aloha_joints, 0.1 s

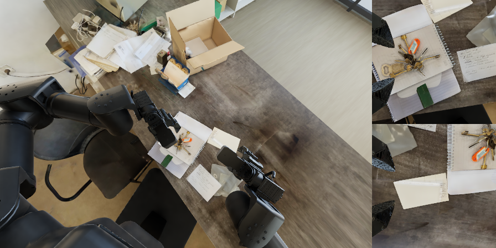R joints -34 -45 53 -135 50 73 86, 420 -151 159, 35 19 -92, 94 -10 34, 50. L joints -61 61 -71 -136 -5 45 -76, 350 133 162, 1 -25 -97, -90 43 -12, 52. Camera 251 -11 813, 26 17 -95, 53 -85 0
[-1.065, 1.064, -1.247, -2.380, -0.094, 0.788, -1.318, 0.55, -0.588, -0.779, 0.928, -2.361, 0.872, 1.266, 1.509, 0.53]

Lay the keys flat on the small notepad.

[-1.060, 1.111, -1.145, -2.379, -0.075, 0.740, -1.380, 0.55, -0.588, -0.779, 0.928, -2.361, 0.872, 1.266, 1.509, 0.53]
